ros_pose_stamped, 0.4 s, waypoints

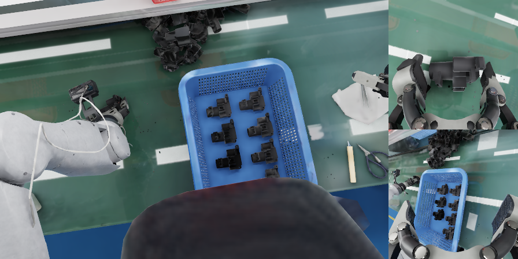R 391 -378 320, 69 49 -53, 19 -83 -52, 121. L 474 216 25, 62 6 -78, 27 -95 14, 81. Camera 189 14 1007, 19 -3 -98, -14 -99 0
right_pose: {position: {x: 0.3913, y: -0.3775, z: 0.3201}, orientation: {x: -0.875, y: 0.021, z: -0.387, w: 0.288}}
right_gripper: {position: 0.1206}
left_pose: {position: {x: 0.4740, y: 0.2160, z: 0.0250}, orientation: {x: 0.931, y: 0.152, z: 0.332, w: 0.021}}
left_gripper: {position: 0.0809}

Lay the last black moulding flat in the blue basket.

right_pose: {position: {x: 0.3913, y: -0.3775, z: 0.3202}, orientation: {x: -0.876, y: 0.020, z: -0.387, w: 0.288}}
left_pose: {position: {x: 0.4743, y: 0.2158, z: 0.0250}, orientation: {x: 0.931, y: 0.152, z: 0.332, w: 0.022}}
left_gripper: {position: 0.0345}
